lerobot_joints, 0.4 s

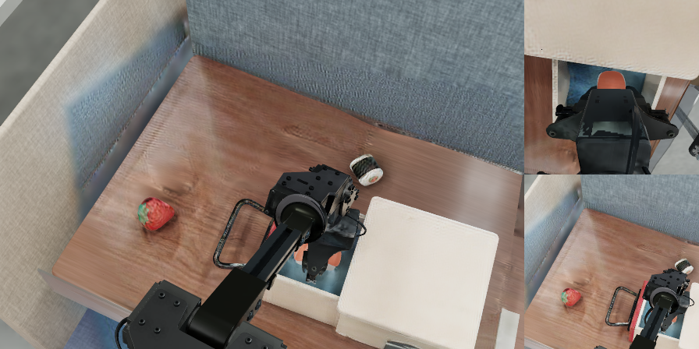R joints 0 14 17 0 58 73, 324 3 84, 0 0 -100, -96 -29 0, 31. Camera 3 -93 837, 44 23 -87, 47 -88 0
{"j1.pos": 0.0, "j2.pos": 13.8, "j3.pos": 16.7, "j4.pos": 0.0, "j5.pos": 58.2, "j6.pos": 73.3, "grip.pos": 55}

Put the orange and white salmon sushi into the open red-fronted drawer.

{"j1.pos": -0.2, "j2.pos": 15.1, "j3.pos": 17.6, "j4.pos": 0.4, "j5.pos": 55.9, "j6.pos": 73.3, "grip.pos": 48}
